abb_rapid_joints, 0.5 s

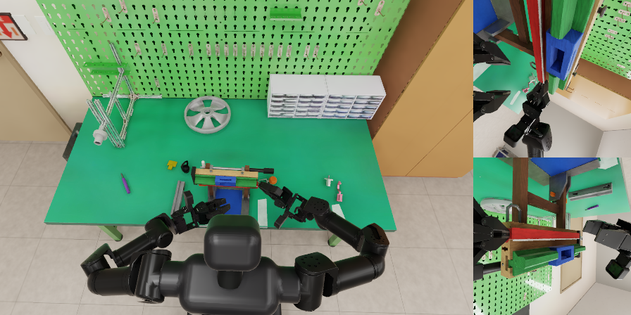R joints -46 -64 82 -100 35 -16 -28, 468 -118 225, 53 85 -1, -1 1 100, 0. L joints 1 58 -39 -123 67 2 -12, 374 46 212, 49 -87 -10, -75 -48 45, 39. Camera -151 -29 1428, 54 2 -84, 4 -100 0
T_ROB_R: MoveAbsJ [-45.5,-64.2,81.6,-100.1,34.7,-15.6,-28.2], vmax, fine, tool0;
T_ROB_R: g_MoveTo 0.0;
T_ROB_L: MoveAbsJ [0.7,58.1,-39.5,-122.5,66.9,2.1,-12.2], vmax, fine, tool0;
T_ROB_L: g_MoveTo 39.4;

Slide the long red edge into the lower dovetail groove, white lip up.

T_ROB_R: MoveAbsJ [-45.4,-63.6,81.6,-100.6,34.7,-14.8,-27.7], vmax, fine, tool0;
T_ROB_L: g_MoveTo 39.7;
